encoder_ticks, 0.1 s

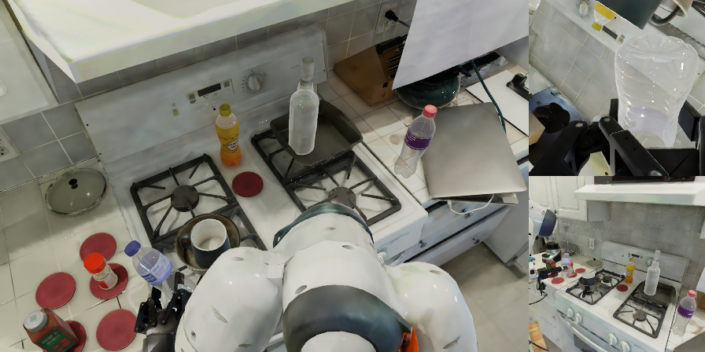R joints 26 32 51 -138 -109 67 123, 366 393 168, 99 -14 6, 15 83 -53, 55. Camera -4 260 959, 60 -11 -79, -18 -98 0
2349,2413,2633,472,806,2810,3449,55

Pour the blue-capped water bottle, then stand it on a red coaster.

2420,2500,2591,542,742,2762,3528,14
